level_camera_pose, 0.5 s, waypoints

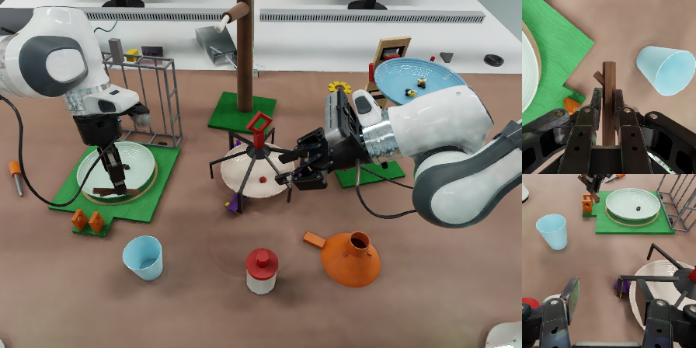R 59 509 447, -81 58 12, 14 -1 99, 52. L -290 585 451, 11 93 -34, 53 -34 -78, 12. Camera 728, 2 76 65, 100 -3 0
R515627362419558512514499599052 L427646363511593466553466422012

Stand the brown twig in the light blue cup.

L436637344499584445593480468000
